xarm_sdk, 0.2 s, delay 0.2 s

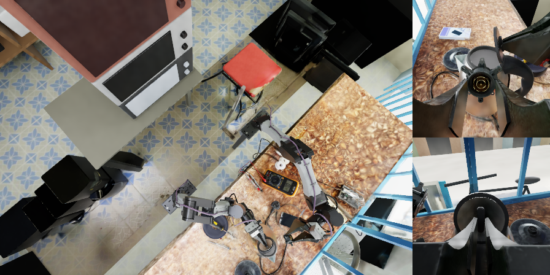R 425 -135 226, 95 -16 25, -16 -99 -5, 10. L 491 -25 246, -9 -100 0, -100 9 1, 36. Camera 22 -125 1271, -13 13 -98, 68 73 0
right.set_servo_cartesian([425.2, -134.8, 225.8, -11.6, -74.9, -177.8])
right.set_gripper_position(97)
left.set_servo_cartesian([491.1, -24.9, 245.7, 93.0, -89.3, -8.5])
left.set_gripper_position(352)

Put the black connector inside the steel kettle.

right.set_servo_cartesian([424.2, -135.5, 218.3, -8.8, -79.7, -180.6])
right.set_gripper_position(243)
left.set_gripper_position(0)
